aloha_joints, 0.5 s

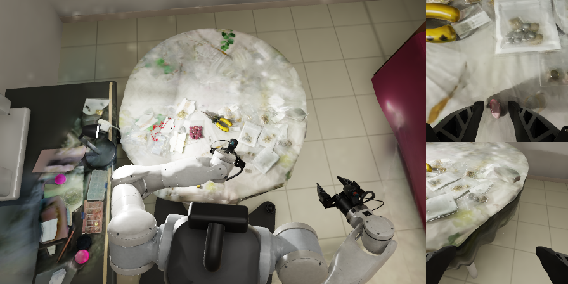R joints -129 -76 150 -123 6 29 73, 249 -407 117, 75 30 -59, 38 -93 1, 82. L joints 50 -66 -15 -110 -102 34 77, 369 -45 14, 46 -20 -87, -38 -92 1, 27. Camera 13 10 1140, 34 2 -94, 7 -100 1
[0.865, -1.153, -0.261, -1.917, -1.782, 0.589, 1.347, 0.33, -2.243, -1.329, 2.625, -2.139, 0.104, 0.512, 1.273, 1.00]

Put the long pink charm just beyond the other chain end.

[0.847, -1.153, -0.239, -1.908, -1.788, 0.564, 1.344, 0.07, -2.243, -1.329, 2.625, -2.139, 0.104, 0.512, 1.273, 1.00]
